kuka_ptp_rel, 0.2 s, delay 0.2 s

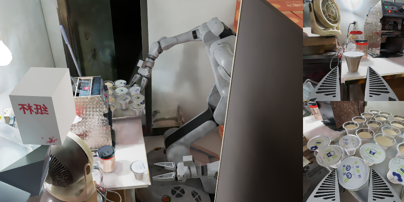R joints -113 -63 26 -108 36 -24 41, 429 -354 87, 51 47 -72, 68 -73 0, 93. L joints 109 26 -9 -70 -38 -45 -33, 374 415 51, 98 -18 -11, -18 -98 0, 82. Camera 521 1568 1298, -9 -82 -56, -99 11 0

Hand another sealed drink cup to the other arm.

R: PTP_REL {A1 -2.61, A2 0.05, A3 7.52, A4 -4.28, A5 1.66, A6 -5.38, A7 1.81}
R: GRIP(90.1)
L: PTP_REL {A1 2.67, A2 -0.79, A3 0.57, A4 -4.22, A5 2.39, A6 0.07, A7 2.69}
L: GRIP(82.6)
